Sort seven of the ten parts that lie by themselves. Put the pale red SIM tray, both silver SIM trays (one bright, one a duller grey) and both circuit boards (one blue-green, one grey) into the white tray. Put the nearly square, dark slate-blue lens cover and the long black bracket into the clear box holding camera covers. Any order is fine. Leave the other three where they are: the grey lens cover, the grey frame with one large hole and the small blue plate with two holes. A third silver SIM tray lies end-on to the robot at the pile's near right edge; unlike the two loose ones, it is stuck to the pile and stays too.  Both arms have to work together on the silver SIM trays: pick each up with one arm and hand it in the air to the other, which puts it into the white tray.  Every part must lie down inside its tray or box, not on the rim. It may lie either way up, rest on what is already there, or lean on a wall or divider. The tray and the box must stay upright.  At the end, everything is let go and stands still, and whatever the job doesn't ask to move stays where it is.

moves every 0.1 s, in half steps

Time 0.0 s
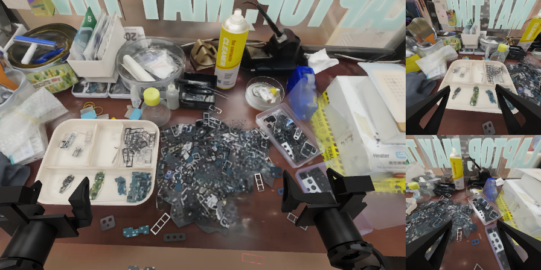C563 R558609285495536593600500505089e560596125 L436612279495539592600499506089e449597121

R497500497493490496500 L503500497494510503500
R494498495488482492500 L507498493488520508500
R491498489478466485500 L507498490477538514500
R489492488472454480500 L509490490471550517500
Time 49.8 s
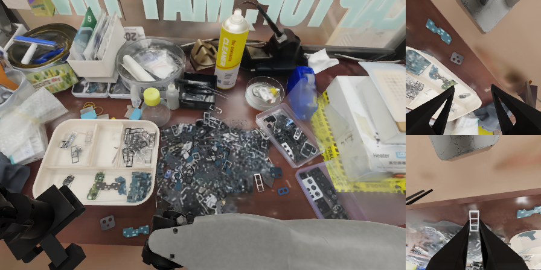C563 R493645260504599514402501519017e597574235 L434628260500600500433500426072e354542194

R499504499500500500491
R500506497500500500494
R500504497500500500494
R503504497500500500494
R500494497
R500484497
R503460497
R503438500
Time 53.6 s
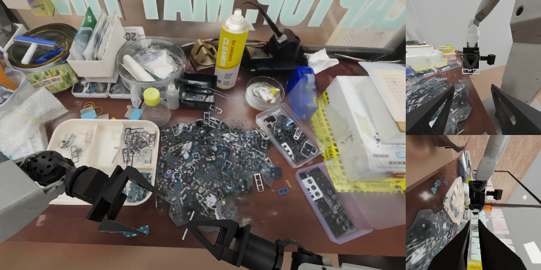C563 R498611259407503537497400501016e637564195 L485610262593502463463500407072e374570199

R496494499502500510490 L556494486497498492500
R496498499 L542494487
R496500499 L524498492e511514494
R496498499 L515500495e510512492
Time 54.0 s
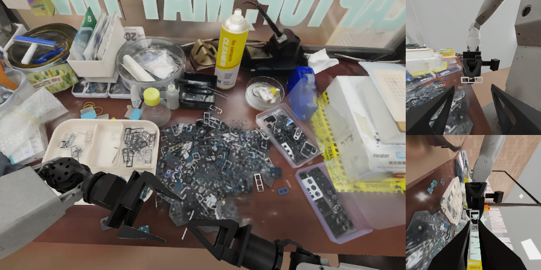C563 R497610259407500537500400501016e637564194 L492609260593499464464501407072e377573199

R496498499 L510500495
R496498499 L506502497
hold
hold
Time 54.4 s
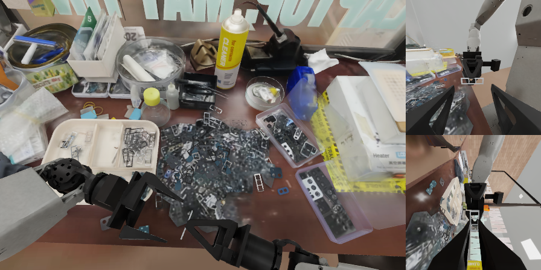C563 R497610259407500537500400501016e636565195 L493609260593499464464500407072e378574198

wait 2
L513500498
L524498492
L529498489
L531498487500502500500
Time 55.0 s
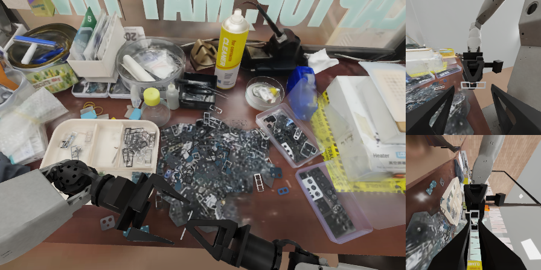C563 R497610259407500537500400501016e636565194 L496609259593500464464500407072e379575199

L522500490
L515498492
L508498497500500500471
L503502497499500501471
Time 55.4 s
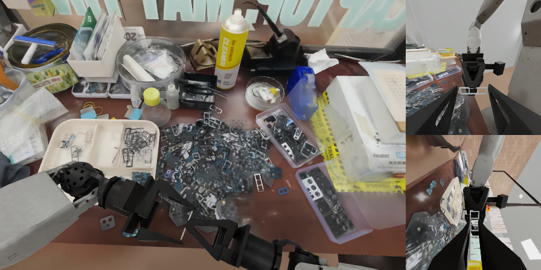C563 R497610259407500537500400501016e636565194 L499609257593500464464500407056e380576199

L501502499499502501482
L501500499500500500492
L501500499500500500492
L500500500500500500492
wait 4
R500500500501500499518
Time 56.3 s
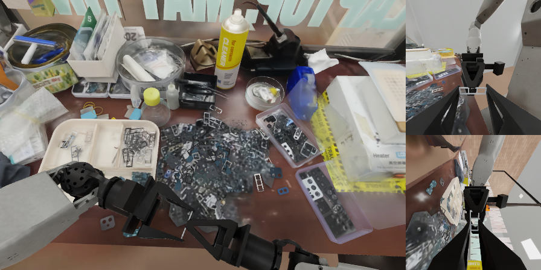C563 R497610259407500537500400501017e636565194 L499609257593500464464500407051e380576199

R500500500501500499518
R501500501500500500515
hold
hold
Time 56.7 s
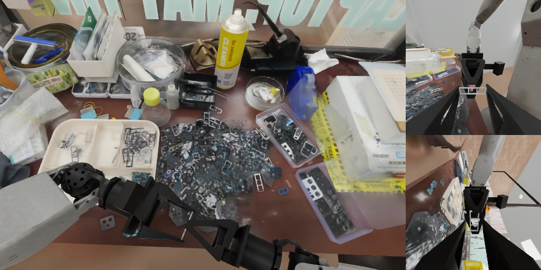C563 R497610259407500537500400500033e637564194 L499609257593500464464500407051e380576199

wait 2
R520500493 L482500508
R538500485 L462500515
R564510483492502485500 L438508536504498517490
R581518482483506471500 L418520558507492534490
